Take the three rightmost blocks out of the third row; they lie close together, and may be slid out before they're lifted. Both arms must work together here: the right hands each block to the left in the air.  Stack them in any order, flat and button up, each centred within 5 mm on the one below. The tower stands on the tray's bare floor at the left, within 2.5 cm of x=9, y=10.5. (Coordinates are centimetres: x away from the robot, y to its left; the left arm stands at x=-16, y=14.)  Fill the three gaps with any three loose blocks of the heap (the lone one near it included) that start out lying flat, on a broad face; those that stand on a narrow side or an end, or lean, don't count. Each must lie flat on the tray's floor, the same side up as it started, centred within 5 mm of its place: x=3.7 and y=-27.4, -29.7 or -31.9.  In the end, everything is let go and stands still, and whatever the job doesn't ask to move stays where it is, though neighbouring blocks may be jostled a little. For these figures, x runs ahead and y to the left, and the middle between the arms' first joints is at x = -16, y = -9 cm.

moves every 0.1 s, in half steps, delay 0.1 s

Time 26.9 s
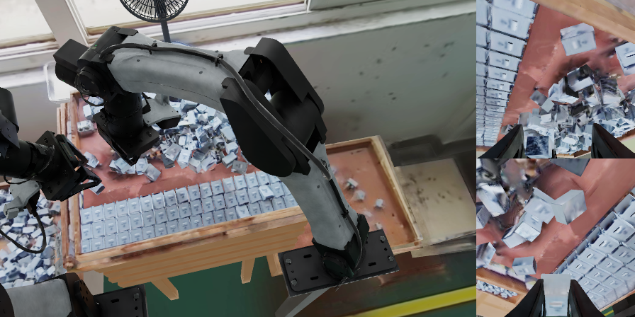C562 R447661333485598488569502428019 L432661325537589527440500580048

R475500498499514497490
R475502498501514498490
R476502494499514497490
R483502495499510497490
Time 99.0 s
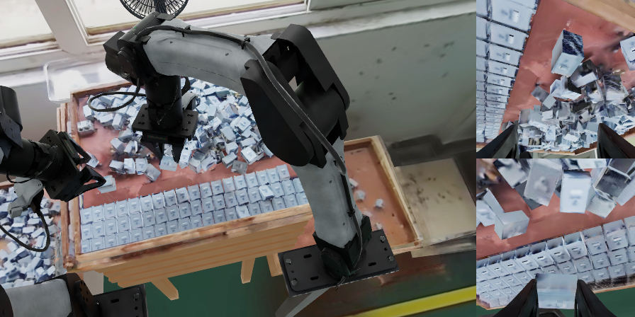C562 R464662334493596474597501478028 L433661326538588527440501580056

R437498495498560499490
R434498496498560499490
R434500496500560500490
R438498498500558500490
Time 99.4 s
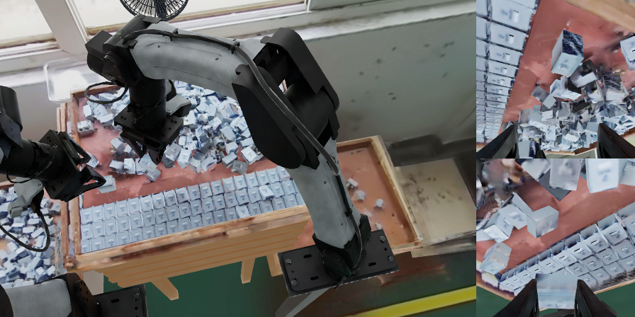C562 R455661334486596477587501451028 L433661326538588527440501580056

R444500498500552500490
R452500501500544500490
R466502503500532500490
R473502502500526500490
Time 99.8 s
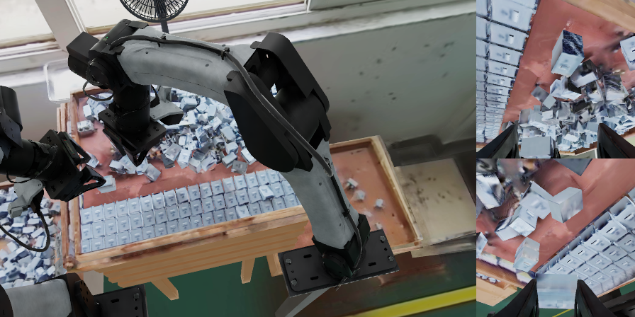C562 R448661333480596480574501433028 L433661326538588527440501580056

R476502501501522498490
R474502500501520498490
R472502499503518499490
R475504498503518499490
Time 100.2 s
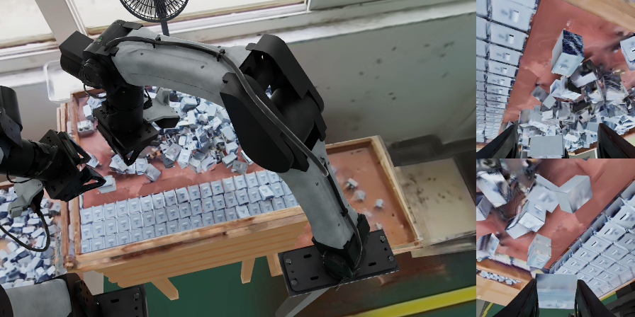C562 R445660333478596481567500426028 L433661326538588527440501580056

R478504501503518499490
R482504501503514499490
R488504503504510500490
R492506503504504500490
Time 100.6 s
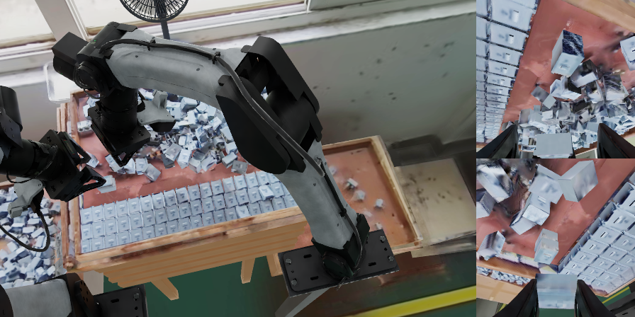C562 R443660333477596482561500421028 L433661326538588527440501580056

R495506502
R496506500
R497506501
R498506499
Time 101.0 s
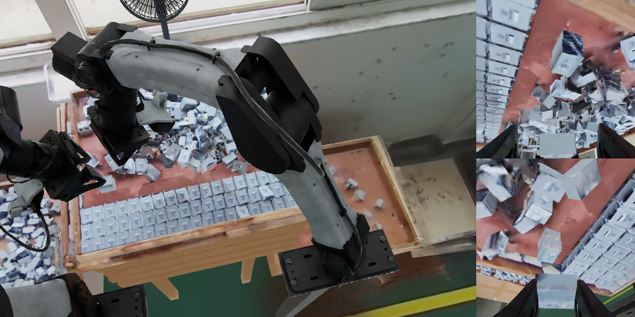C562 R442660333476596483561501421028 L433661326538588527440501580056

R498506499
R498506499
R498506499
R498506499
R498506499
R500506500
R500506500
R500506500 L508500506
R500506500 L512498512
R500506500 L515498515
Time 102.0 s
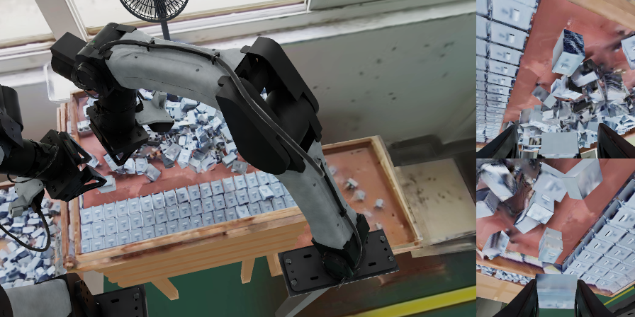C562 R442660333476596483561501421028 L435661326539588527441502581056

R501506498 L507498514
R501506498 L506494516
R501504498 L506494518503496503500
R503504499 L509492519
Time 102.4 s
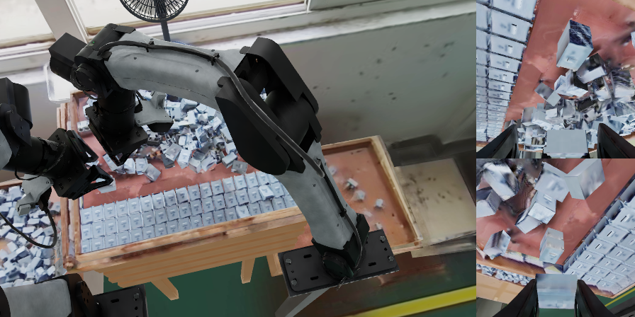C562 R442660333476596484561502421028 L437661327539588526441503581056

R503504499 L509492521503496503500
R503504499 L502492520503496503500
R503504499 L499490519503496503500
R503504499 L493490517504496502500
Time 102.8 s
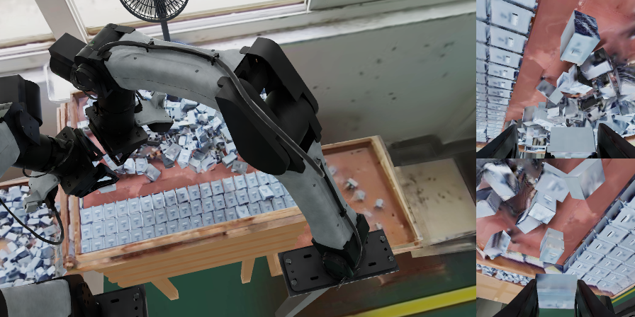C562 R442660333476596484561502421028 L439662328539589525441503581056

R503504499 L493488517506496502500
R503504499 L493486517506496502500
R503504499 L493486517506498502500
R503504499 L494486515506498502500
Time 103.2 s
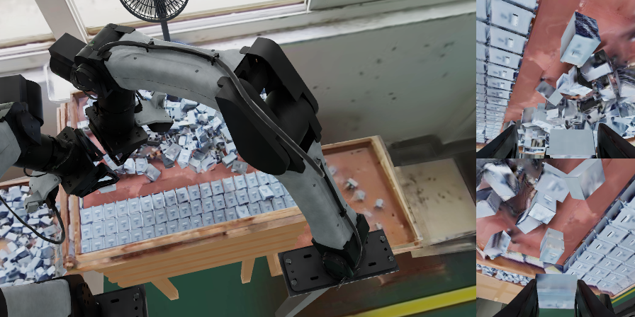C562 R442660333476596484561502421028 L439662328538589525441503580056

R503504499 L494486515506498502500
R503504499 L494486515506498502500
L494486515506498502500
L496486516506498502500
L496486516506498502500
L496488516
L495490513
L495490511
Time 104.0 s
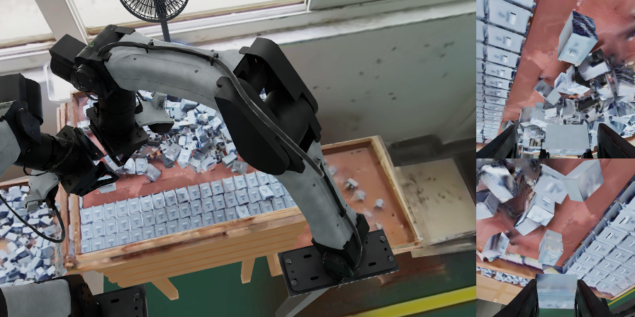C562 R442661333477596484561501421028 L439662329538589525440503580056

L497490512
L497490512
L497490512
L497490512
L497490512
L495490511
L497494507
L498496504
hold
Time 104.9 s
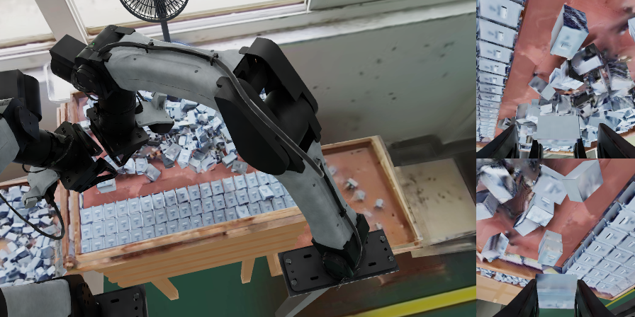C562 R442661333477596484561501421028 L438660330537589527440501580056

hold
L500500500500500500463
L500500500500500500463
L500500500500500500479
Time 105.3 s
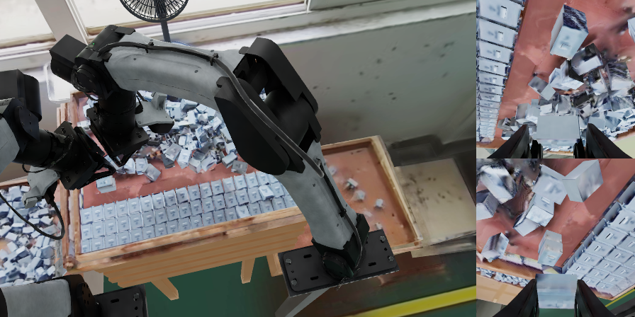C562 R442661333477596484561501421028 L438660330537589527440501580028

L500500500500500500492
L500500500500500500492
L500500500500500500492
R500498500500500500514
R498498499500500500514
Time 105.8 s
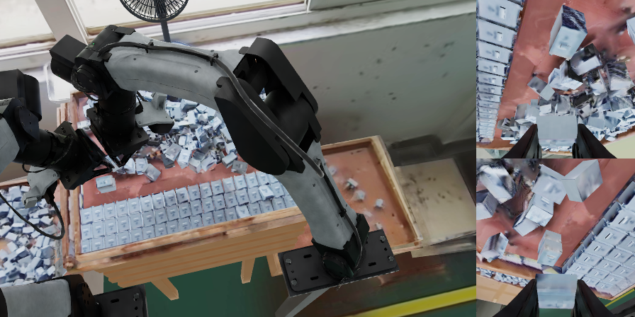C562 R442661333477596484561501421031 L438660330537589527440501580028

R500498500500500500510
hold
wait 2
R521496513 L493500495
R541492526 L489500491
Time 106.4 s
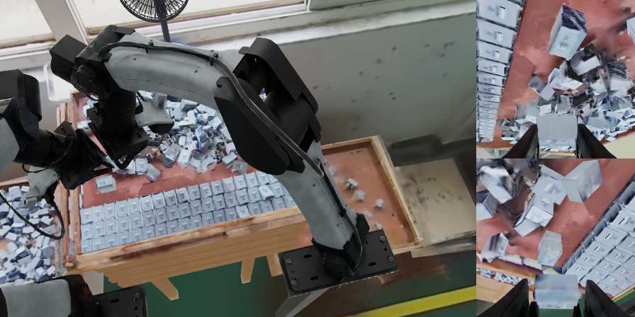C562 R443661333477596484561501421041 L438660330537589527440501580028

R559492529504484500500 L483502489500502500490
R567482532507468503500 L480504485500506500490
R568470524513452505500 L476508485498522499490
R567468515515444506500 L476514485499538497490
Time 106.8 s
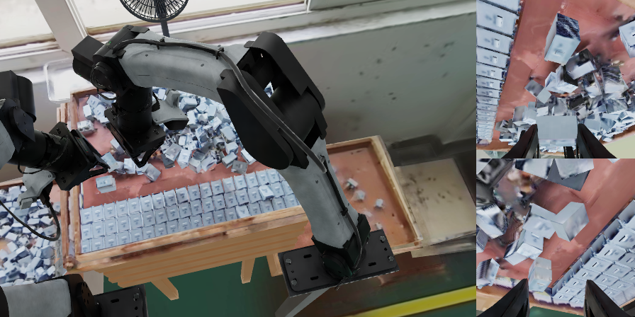C562 R452665337482597482568499427041 L435661329536589527441500580028

R572472509516440504493 L477518488497550497490
R574476509514438504493 L479518487500556496490
R575478512514438504500 L487516486500556496490
R574480514516438504500 L489518485500552496490
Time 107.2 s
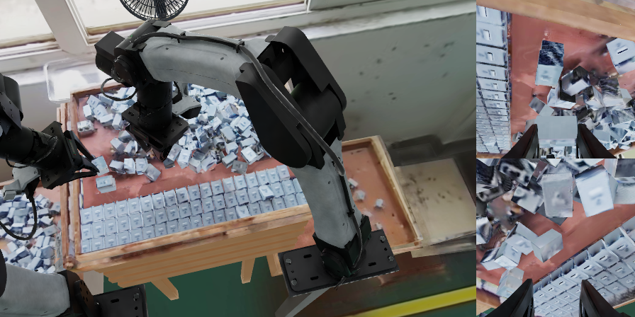C562 R462665338487598482586502449034 L430664330541590517459501591028

R575480512516438504500 L496520483500538496490
R573480511516436503500 L499524482500524496490
R572480515516436504500 L503524484500514496490
R572482515516436503500 L503528484500508496490
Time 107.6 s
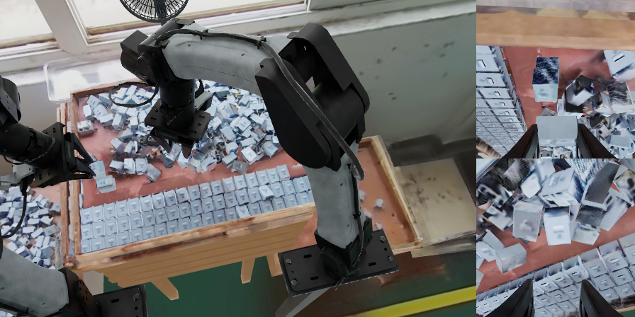C562 R472665340492598484597504475034 L429667330543590512473500596028

R574484514516436503500 L504526484498504495490
R572482515516436503500 L504520484498502495490
R569482516516436504500 L503512488
R568484520517438505500 L504510486
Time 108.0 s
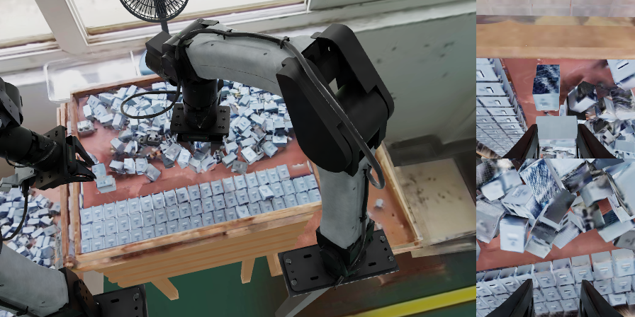C562 R484666341497599487600503504034 L429669330543590512474500597028

R568486520517436505500 L506510485496502494490
R566486519517436505500 L506510485496502494490
R561488521517436505500 L507510483496502494490
R557492520517436505500 L506510485496500494490
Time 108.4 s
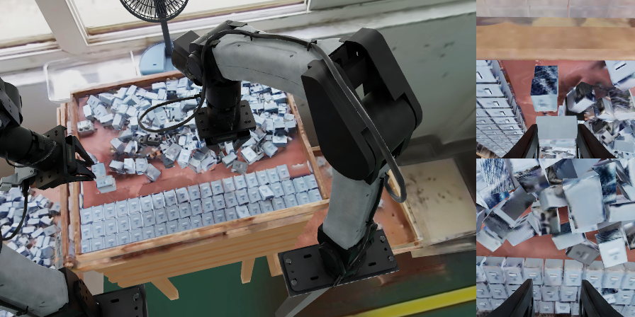C562 R495667342500600491595503532034 L428669330543590512475500597028

R536490517515452506500 L506510485496500494490
R530496517515458506500 L506510485496500494490
R523502516513462505500 L507510483496500494490
R522504514513468505500 L507510483496500494490
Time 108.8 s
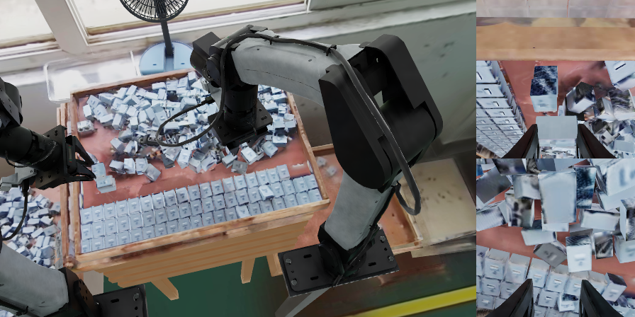C562 R501669343502600495586501552034 L428669329543590511474500597028

R515504515510478506500 L505508487496502494490
R507502514510486508500 L504504491
R503502514508492508500 L504504491
R502502512508496508500 L504502491
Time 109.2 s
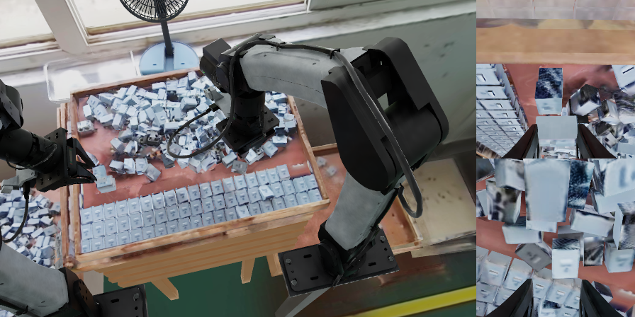C562 R504672343502600496581501559034 L429670329544589511475501597028

R500502511508498508500 L504502491
R502504512506500507500 L504502491
R502502512507500505500 L504502491
R500496511507500505500 L506502492
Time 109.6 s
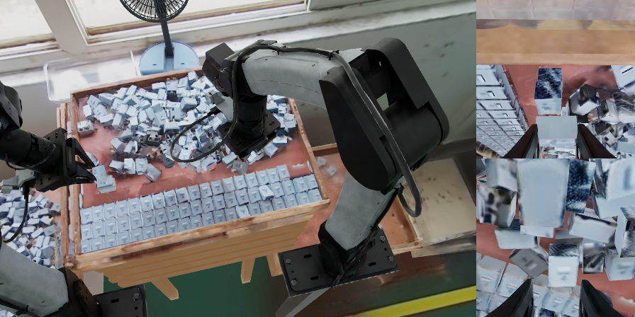C562 R504674344501600497580501559034 L428670329544589511475500597028

R499494508505500504500 L506502492
R500492506 L504502491
R500492506 L503502493
R500492506 L503502493
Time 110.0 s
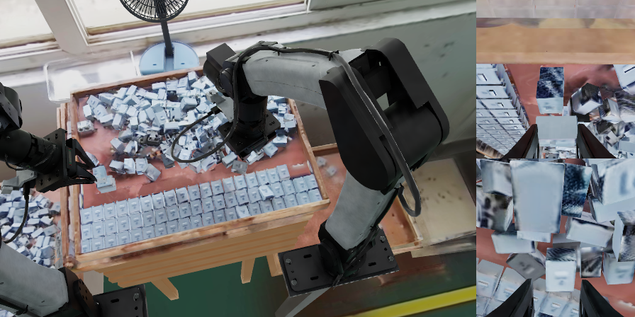C562 R504674344501600498580500559034 L429670328545589510476501597028

R500492504 L502502494
R500492504 L502502494
R500492504 L502502494
R500492504 L502502494
R500492504 L502502494
R500492504 L502502494
R500492504 L502502496
R500492504
R501492503
R499492502
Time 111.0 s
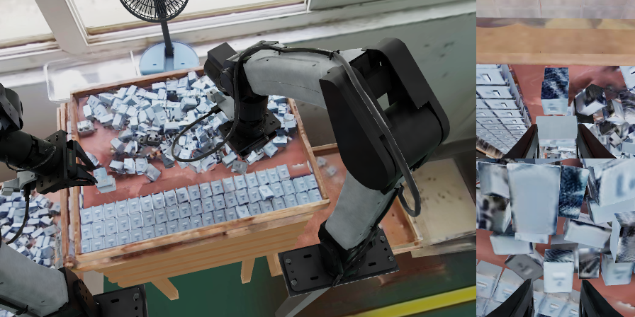C562 R504674345501600499581500559034 L429670328545589510476502597028

R497494501
R498496499
hold
hold
R498496499
R498496499
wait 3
R498508499 L500504500
R500514500 L500506500
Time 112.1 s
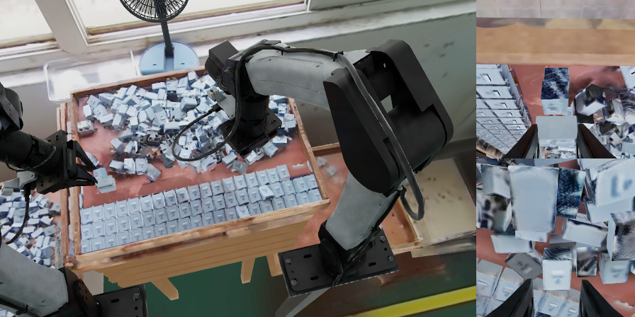C562 R504673345500600500580500559034 L429670328545589510476502597028

R500516500 L500506500
R498518504 L499506502
R498520504500502500500 L498506504
R500524504 L498508506
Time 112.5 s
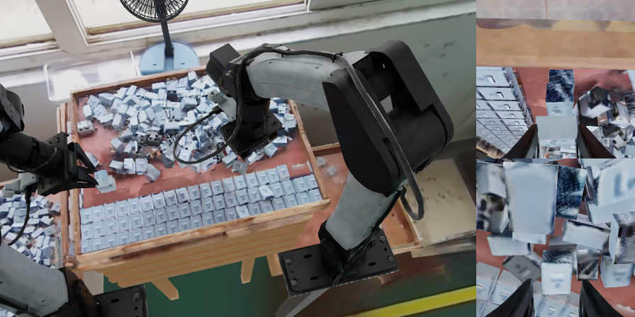C562 R504675345499600500580500559034 L430671327546588508476504597028

R501520503 L497510507
R499516502 L496512509505498504490
R500514500 L496508509
R501514498 L495504511
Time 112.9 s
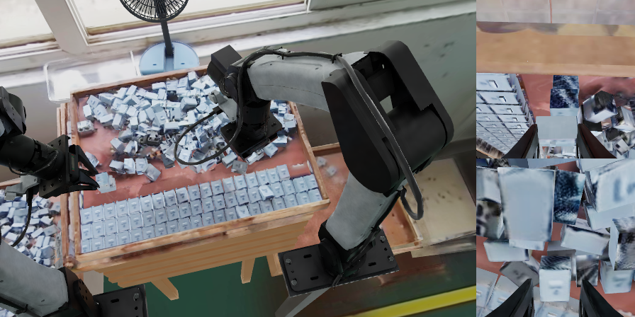C562 R504676345499600501581500559034 L430673326546588508475504597028

R501514498 L495500513505498504490
R502514496 L495500513
R502514496 L495500513
R502514496 L494500510
R501514498 L494500510
R501514498 L494500510
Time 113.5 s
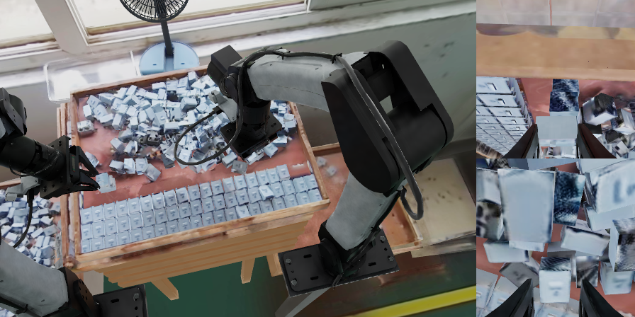C562 R504676345499600501581500559034 L430673326546588508475504597028

R501510498 L495500511
R501508498 L495500511
R501506498 L494500508
R501508498 L494500508
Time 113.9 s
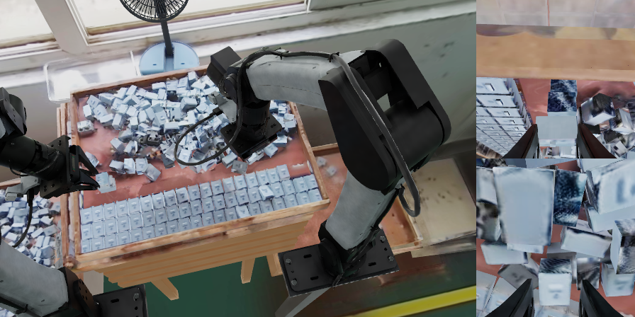C562 R504677345499600501581500559034 L430673327546588509475503597028

R501508498 L495500507
R501508498 L495500507
R501506498 L495500507
R501506498 L495500507
R501506498 L497500507
R501506498 L497500507
R501506498 L495498507
R501506498 L496498505
R501506498 L496500505
R500504500 L496500505
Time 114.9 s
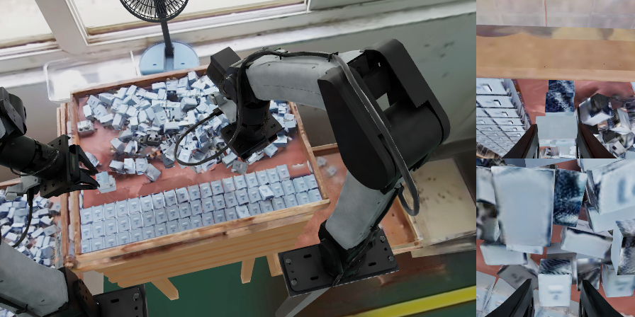C562 R505677345500600500581500559034 L429673327546589509474503597028

L496500505
L496498505
L496498505
L496498505
R499500502500502500476 L497498507
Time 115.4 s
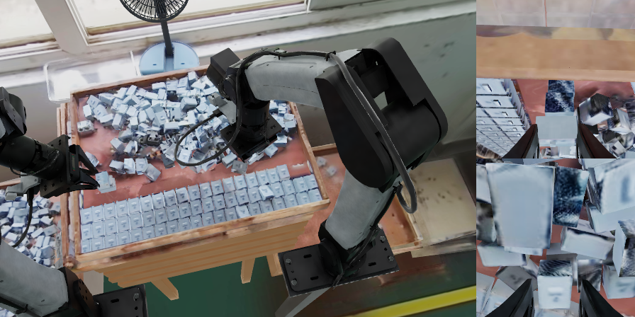C562 R505678345500600499581500559034 L429673327546589509474503597028

R499498502500502500476 L496498509
R499472502500502500487 L496498509
R501446503501500503492 L494498508
R513426501503504499492 L494498508
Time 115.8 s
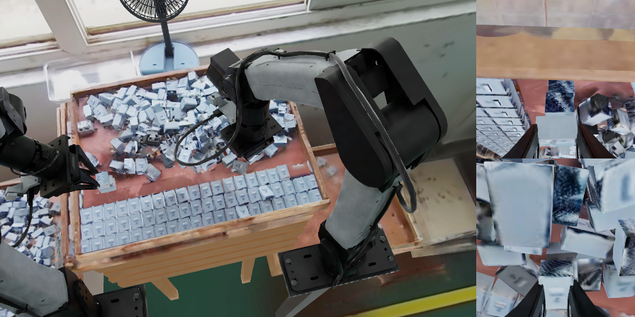C562 R505677345501600499581500559019 L429673327546589509474503597028

R524416499503508497492 L494498508
R551432487507520488490 L494498508
R574454479509532480490 L494498508
R592474472509540473490 L494498508
